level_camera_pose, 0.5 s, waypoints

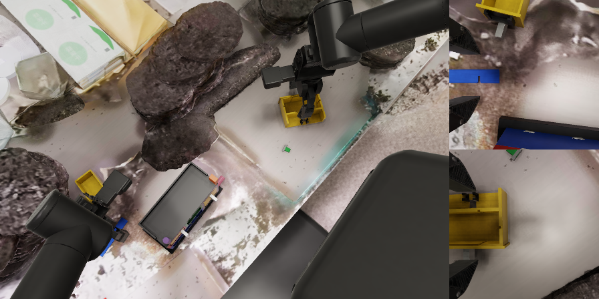R 213 891 446, 0 100 0, -18 0 98, 89. L -297 916 80, 0 100 0, 84 0 -54, 60. Camera 946, 0 95 31, 100 0 0
R553723361500600500482500598089 L426729270500600500584500446060

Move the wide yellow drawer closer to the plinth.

R553726361500600500482500598077 L426729270500600500584500446061
